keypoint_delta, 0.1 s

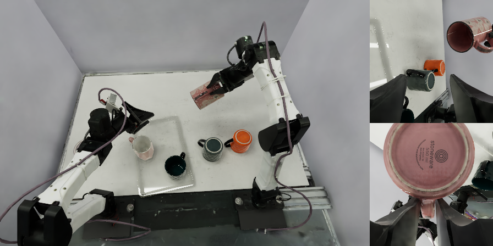R 99 622 515, -48 85 20, 47 44 -76, 18. L -159 693 433, 59 29 75, 44 -90 -1, 57. Camera 919, -1 86 51, 100 1 0

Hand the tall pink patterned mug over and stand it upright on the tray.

R484471473469479485448466512 L502500515522447469536457505
